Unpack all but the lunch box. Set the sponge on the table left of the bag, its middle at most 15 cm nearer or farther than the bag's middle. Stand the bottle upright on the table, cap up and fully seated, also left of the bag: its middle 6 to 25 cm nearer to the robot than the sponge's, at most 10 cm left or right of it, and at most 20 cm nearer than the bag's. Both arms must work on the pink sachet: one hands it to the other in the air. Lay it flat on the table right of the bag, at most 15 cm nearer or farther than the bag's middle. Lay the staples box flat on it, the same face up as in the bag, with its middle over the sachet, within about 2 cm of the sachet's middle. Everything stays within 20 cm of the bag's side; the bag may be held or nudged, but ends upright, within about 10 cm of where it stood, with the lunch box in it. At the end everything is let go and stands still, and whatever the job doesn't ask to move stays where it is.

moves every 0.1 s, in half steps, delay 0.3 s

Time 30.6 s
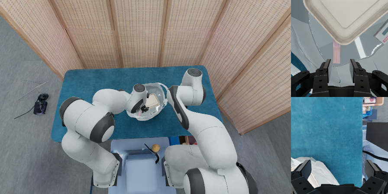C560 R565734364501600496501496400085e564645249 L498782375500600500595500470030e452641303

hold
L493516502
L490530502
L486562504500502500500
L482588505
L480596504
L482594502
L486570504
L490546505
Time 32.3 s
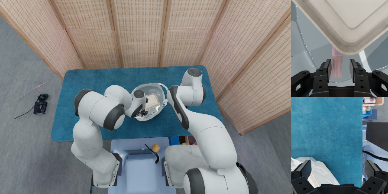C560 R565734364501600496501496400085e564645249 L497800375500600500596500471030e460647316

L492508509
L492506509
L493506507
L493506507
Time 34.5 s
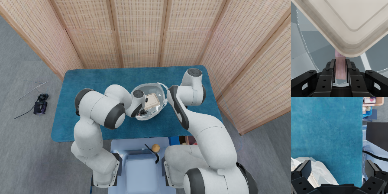C560 R565734364501600496501496400085e564645249 L496800376500600501595500468015e460648317

L498508493497500500486
L498508493
L498508493
L498508493
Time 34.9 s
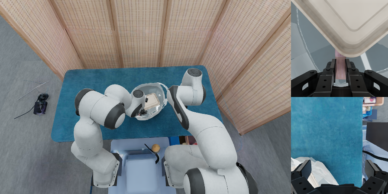C560 R565734364501600496501496400085e564645249 L496800376500600501595500468014e460648317

L498508493
L498508493
L498508493
L498508493
L498508493
L498508493
L498508493
L498508493
L498508493
L498508493
L498508493
L498508493
L498508493
L498508493
L498494493
L498480493
L498474493
L498470493
L497468489496498504490
L495466488495498506490
L493464483493500510490
L488462481492500515490
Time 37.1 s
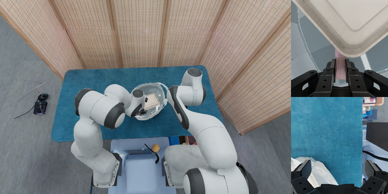C560 R565734364501600496501496400085e564645249 L496800377501600501595500468014e460648318

L486460480491498516490
L486458480491496519490
L487456478491494519490
L487456478493494520490
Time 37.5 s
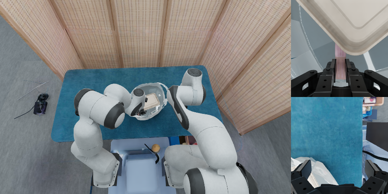C560 R565734364501600496501496400085e564645249 L494800376497600497594502466014e459647317

L489448479494494519490
L490438481494496516490
L495406485498496511490
L498378490500496508490
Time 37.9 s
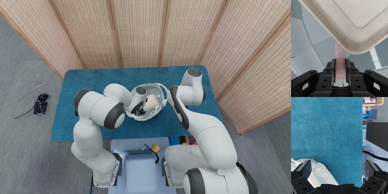C560 R565734364501600496501496400085e564645249 L491799375489599492594508466014e459647316

L501364496505498497490
L501360499508502488490
R493496507498502509500 L500364497509506478490
R487492515494504516500 L498372493508510470490
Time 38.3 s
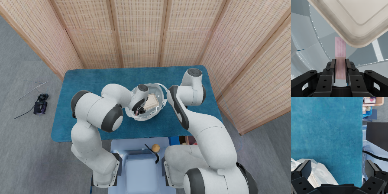C560 R565734364501600496501496400085e564645249 L490792375485598490593511466014e457645313

R466480534485508538500 L495378490508510467490
R450470552476508557500 L494380489508512464490
R440462570470510570500 L497382489508512464490
R438460584466510577500 L499382489509512463490
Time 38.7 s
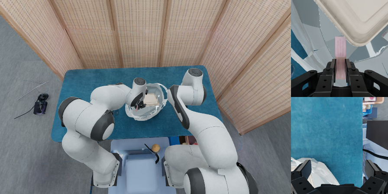C560 R564734364497600495499495400085e564644250 L492776380494600496593504463014e450640302

R438460590465510578500 L504384487509514463490
R437462594465508578500 L505386486509514463490
R439462595466508577500 L508386483508516461490
R439462595466508577500 L512388481505516461490
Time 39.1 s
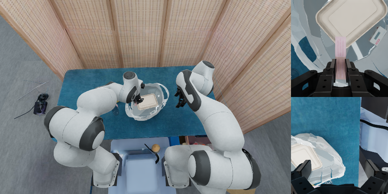C560 R555728370463592485496482402085e568640263 L491762385510599502590491457014e443638293

R440462594467508575500 L516388479506516460490
R441462592469508577500 L520386483506516460490
R440462588470508575500 L525382484506518460490
R441464584472508577500 L526382486505518459490
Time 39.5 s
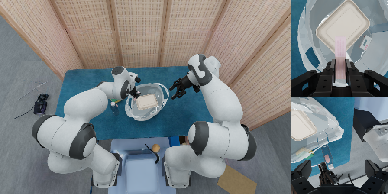C560 R545721380429566476500465406085e570638286 L489748389526596507585480451014e436637285

R439464577472510577460 L528380487506520457490
R439464571472510577460 L529382488506520457490
R434462564472512577460 L529382488506520457490
R428460559472512577467 L529380488506520457490
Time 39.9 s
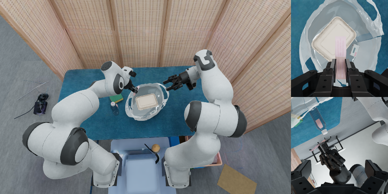C560 R535714391408529473510452413083e570641306 L489735393542590510578470444014e430637280

R419456551470512578476 L529380488505522456490
R412456542469512580485 L531378490506522454490
R414458530469512574493 L531378490507522456490
R419462521470512570500 L531378490507522456490
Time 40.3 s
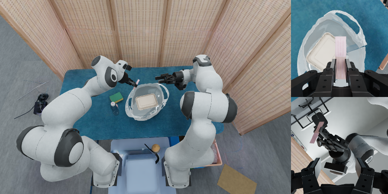C560 R523708399403488478525447419051e568646320 L489722397557581512568461437014e426638279

R441470515476510554500 L530392484505520461490
R461476511481506539500 L530406481504518466490
R485484508488504522500 L528430474501516474490
R500488508494502513500 L528450469499514480490
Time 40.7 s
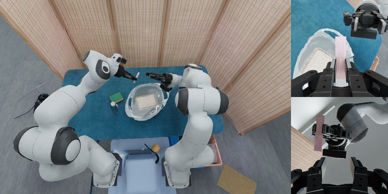C560 R509702403413452488539448424040e565651329 L490708401570570511556455431014e424639279

R506492508496502507500 L528462466498512485490
R507494507495500506500 L528468466496510486490
R507494507496500504500 L528468466495510488490
R507496507496500504500 L526470465495510488490
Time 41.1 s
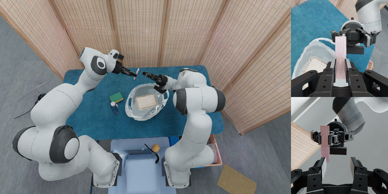C560 R505700404419442492544449426040e564652331 L490702402575565511551453428014e422639280

R506498505 L521472471497508489490
R504500504 L512478478500504492490
R503502503 L502486486500502494494
L498494490
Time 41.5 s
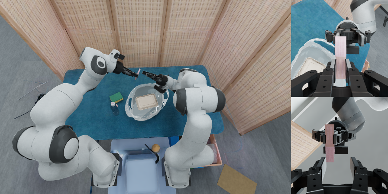C560 R505699404420441493544449426040e564652331 L493700400578563508547450427010e422639280

L498502493
L500500500
L500500500
hold
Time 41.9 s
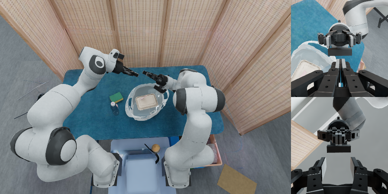C560 R506700405420440493545449427040e564652331 L493697398580560506544449426001e420639278

hold
hold
R517504502506506503500 L499512501502504507530
R537508504510510507500 L497522503504508514530
R583508507526526513500 L496554504509520529527
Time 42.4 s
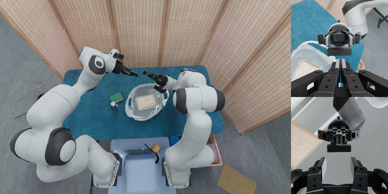C560 R506700405420440494545449427040e564653331 L493697398580560506544449426001e420639278

R618506509539538519500 L492584509512530546519
R632482508551548524500 L492606515515538559510
R628458507555554525500 L496616523516542566500
R605438506557554524500 L500618530518544570500
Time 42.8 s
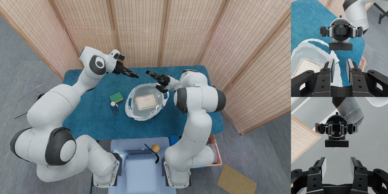C560 R513699405423437495542455421040e565653332 L493700397577564504543453423025e421639279

R587424505555552522500 L505618534518546573500
R557434503545540519500 L516630542518544570500
R535446499535530512500 L525642550519542566500
R513466498522518506500 L541654559519540560500
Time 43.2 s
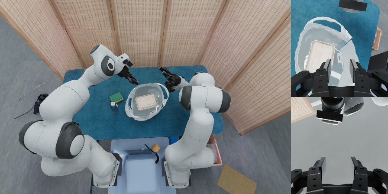C560 R532694406430428498526477406040e571655334 L492713396559580497538468413030e426638284

R500482497514510502500 L553662561520538558500
R494490497508506500500 L557666562519538557500
R491492498507506498500 L557666562519536554500
R491494498506504500500 L544654556513524539500
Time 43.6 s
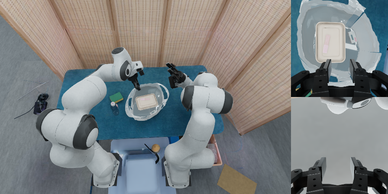C560 R541686407436423496510497401040e573655333 L496734398527596494524487404030e439638295

R491494498506504500500 L531640549510512525500
R491494498 L515606543508504515500
R493494499 L503576538508500509500
R496496499 L503540532507500504500
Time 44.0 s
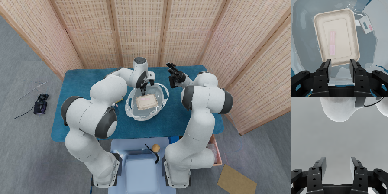C560 R541686407437423496509498400040e573654333 L504757402505600497509496400030e454642306

L504518528506500503500
L504508525506500503500
L506506524506500503500
L504508522
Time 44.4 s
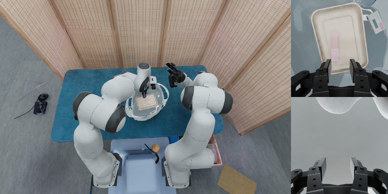C560 R540685407437423494508501400040e573654333 L505768403500600497508497400030e461646312

L504510520
L502510518
L502510515
L502508510
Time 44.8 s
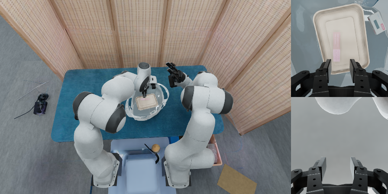C560 R540685407437423494508501400040e573654332 L505768404501600498508498400030e461646313

L502504504
hold
hold
L499496499
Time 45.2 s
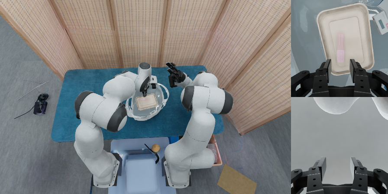C560 R540685407437423495508500400040e573654332 L505769407500600500507500400030e462647314

L499496499
L497498497
L498498496
L498498496
